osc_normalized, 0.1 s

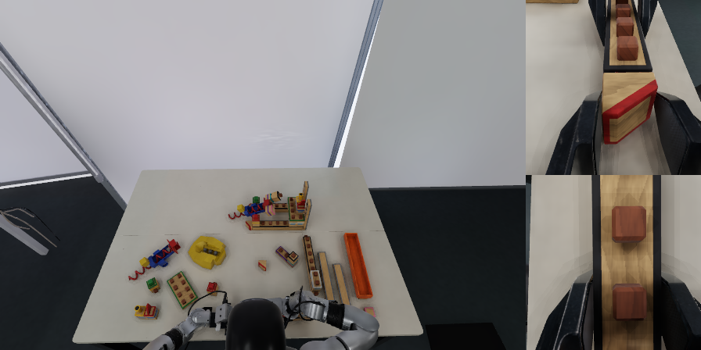R 174 -60 16, -2 51 -86, 100 4 0, 31. L 170 35 20, 4 -97 -24, -100 -4 0, 31. Camera -64 -9 1015, 67 -3 -74, -4 -100 0

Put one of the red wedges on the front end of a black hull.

[-0.007, 0.024, 0.010, 0.019, 0.000, 0.014, 0.54, -0.005, -0.013, 0.014, -0.020, -0.003, -0.004, 0.55]
